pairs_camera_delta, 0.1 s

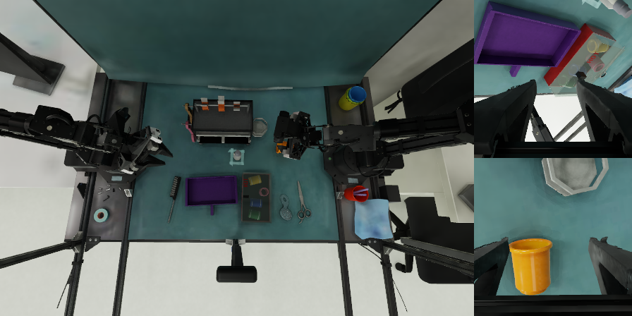R 168 -78 678, -35 -10 93, 21 -98 -2, 66. L -224 2 571, 57 26 78, 72 -61 -32, 34. Camera 783, 1 -21 -98

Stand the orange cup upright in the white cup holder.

R: position x=+7 y=+9 z=+10 rotation rx=-2.3 ry=+7.7 rz=-0.9 grip=+1 | L: position x=+0 y=+0 z=+0 grip=+1
